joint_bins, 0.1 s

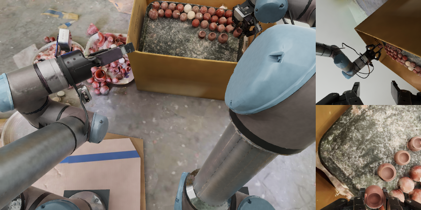R joints 69 -68 90 -119 -87 37, 661 -345 291, 12 1 -99, 83 54 10, 31. L joints 72 -90 141 -221 -130 -38, 433 74 480, 52 -84 -14, 54 46 -71, 57. Camera 85 -2 900, 39 -1 -92, -2 -100 1

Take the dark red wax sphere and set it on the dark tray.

128 129 128 127 128 128 1 128 128 128 128 128 128 165
